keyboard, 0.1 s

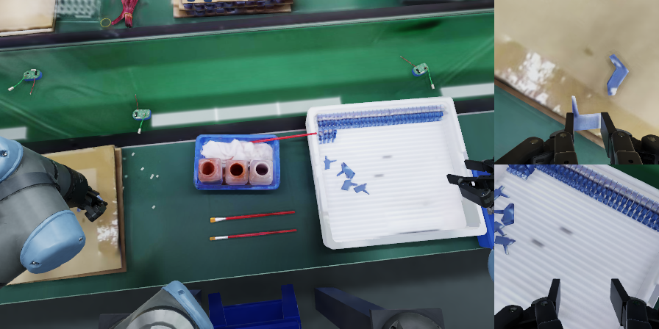R 455 602 159, -29 87 40, 81 0 58, 48. L -336 685 112, 0 100 -1, -68 1 74, 27. Camera 756, 1 96 28, 100 -1 0

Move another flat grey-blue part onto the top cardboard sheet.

L> a8 f6 s12 q3 x27
